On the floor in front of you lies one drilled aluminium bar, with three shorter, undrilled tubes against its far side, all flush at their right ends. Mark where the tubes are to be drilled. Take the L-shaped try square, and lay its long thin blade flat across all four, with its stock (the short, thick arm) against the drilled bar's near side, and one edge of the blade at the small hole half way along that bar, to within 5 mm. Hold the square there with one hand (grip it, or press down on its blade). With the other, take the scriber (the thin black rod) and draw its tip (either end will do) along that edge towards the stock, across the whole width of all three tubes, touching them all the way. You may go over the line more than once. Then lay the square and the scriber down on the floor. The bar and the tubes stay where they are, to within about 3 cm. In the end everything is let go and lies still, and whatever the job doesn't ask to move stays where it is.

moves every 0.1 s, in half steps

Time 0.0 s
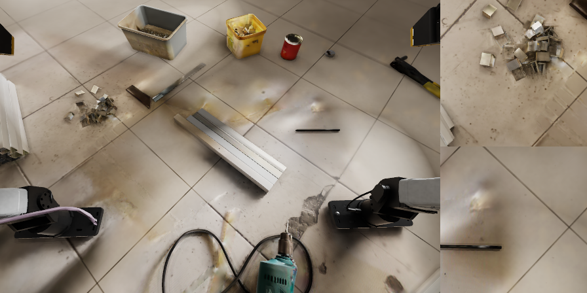C561 R607558348497586551600499507094 L382561341499591542600501501094

R496510499502494500500 L505510507498496500500
R492520500504486501500 L511520514496492499500
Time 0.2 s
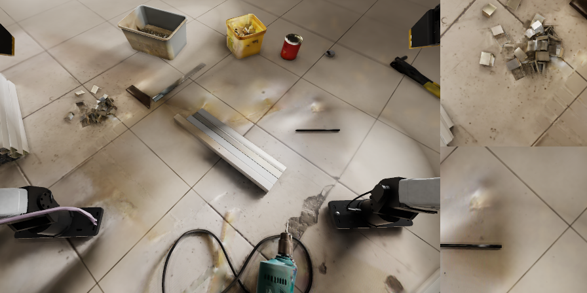C561 R607559348497587550600500507094 L382562341499591542600501501094

R484534501510472502493 L519538528494484499500
R476536497516460501493 L525548539492478498500
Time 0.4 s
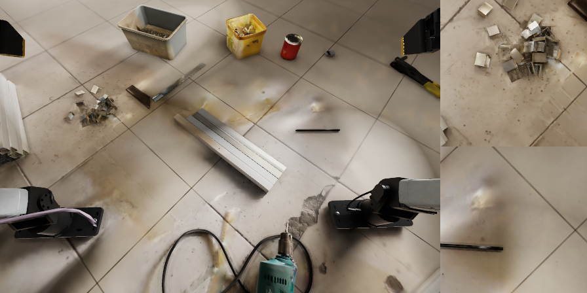C561 R606563349494587550599500511091 L384564342499591541600500502094

R473540493516454501492 L527558542490472498495
R469542494518450503495 L527558542490468500495
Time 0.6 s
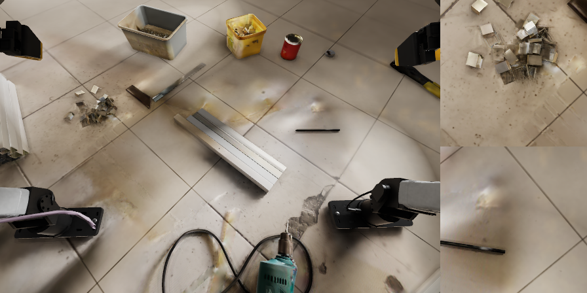C561 R604568349489585552598500520085 L387569346498592538600500506092

R468544496518448503493 L525558541490466500495
R466544495517446505495 L524556543492466498500
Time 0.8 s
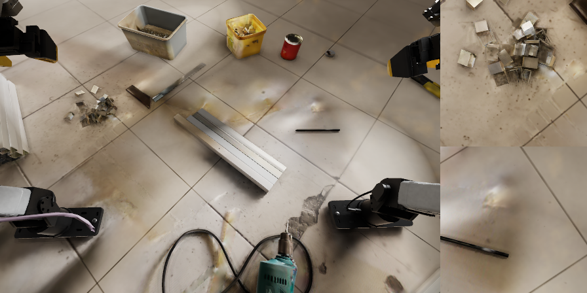C561 R602574349481583552594501533080 L391575350495594534599500514088

R466540497519444506494 L524558543492466498500
R465540499521444506500 L527558542492466498500
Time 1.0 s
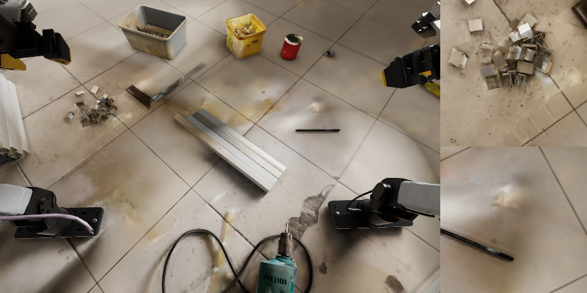C561 R600579349473582551590502544076 L393580354493595531598500521087

R464540499521444506493 L526558544492466498495
R464538497521444508495 L526558544492466498495
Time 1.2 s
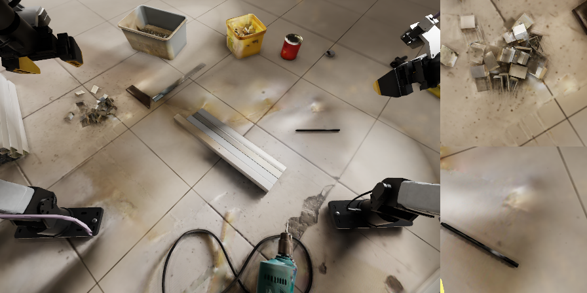C561 R598584348465580549584503555072 L396585357492596527596500528084

R465538499522446510493 L526556544492466498495
R467540502522446510495 L530554547494468497500
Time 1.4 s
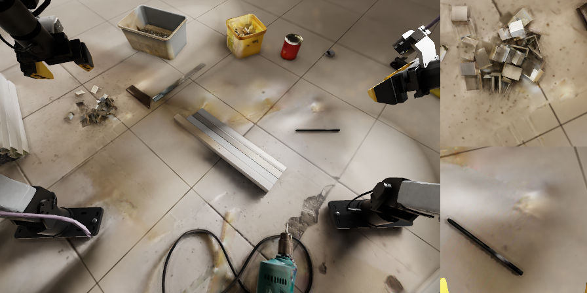C561 R595588348457577547576503564067 L398592359491597521594502535081

R465546501520446512493 L531546553498468498500
R467546502520446512495 L532540557501468496500
